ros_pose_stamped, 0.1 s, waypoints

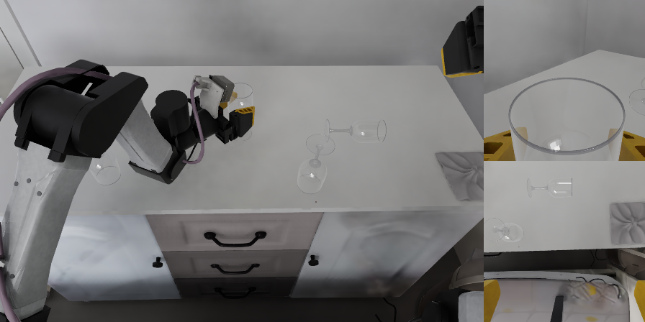R 272 -330 347, 45 0 -89, -3 -100 -2, 94. L 492 -19 98, 64 -77 -2, -77 -64 1, 56. Camera -80 -5 602, 63 -2 -78, -2 -100 1
right_pose: {position: {x: 0.2716, y: -0.3305, z: 0.3475}, orientation: {x: -0.973, y: 0.017, z: -0.232, w: 0.006}}
right_gripper: {position: 0.0940}
left_pose: {position: {x: 0.4917, y: -0.0193, z: 0.0980}, orientation: {x: 0.649, y: -0.299, z: 0.631, w: 0.301}}
left_gripper: {position: 0.0565}

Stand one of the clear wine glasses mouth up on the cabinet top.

right_pose: {position: {x: 0.2716, y: -0.3305, z: 0.3476}, orientation: {x: -0.972, y: 0.017, z: -0.232, w: 0.006}}
left_pose: {position: {x: 0.4934, y: -0.0217, z: 0.0911}, orientation: {x: 0.647, y: -0.299, z: 0.634, w: 0.301}}
left_gripper: {position: 0.0515}
